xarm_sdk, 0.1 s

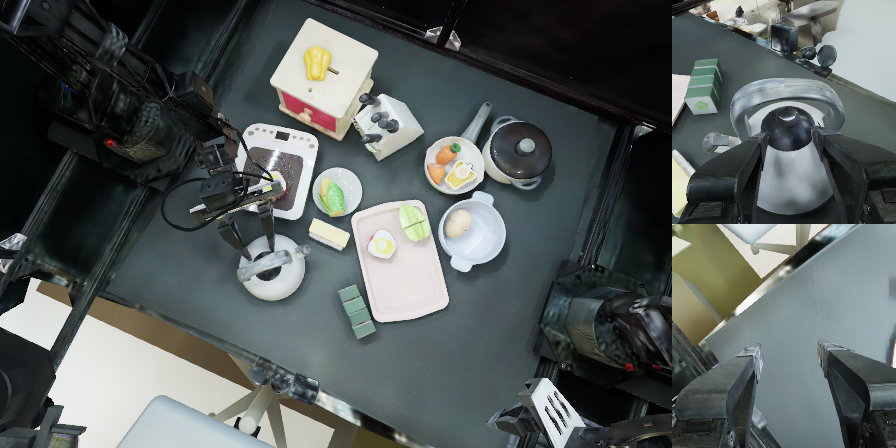R -225 -296 172, -47 34 -82, 60 80 -1, 41. L -124 148 91, -69 -64 -33, -68 74 -2, 32. Camera -120 8 721, 14 6 -99, 40 -92 0
right.set_servo_cartesian([-225.0, -295.6, 171.5, -179.1, -35.2, 142.3])
right.set_gripper_position(523)
left.set_servo_cartesian([-124.1, 147.8, 91.4, -176.4, -70.8, -140.8])
left.set_gripper_position(404)

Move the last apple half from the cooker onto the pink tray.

right.set_servo_cartesian([-230.2, -310.8, 170.7, -179.2, -35.2, 145.1])
right.set_gripper_position(532)
left.set_servo_cartesian([-98.8, 166.3, 101.3, -178.3, -70.8, -138.1])
left.set_gripper_position(402)
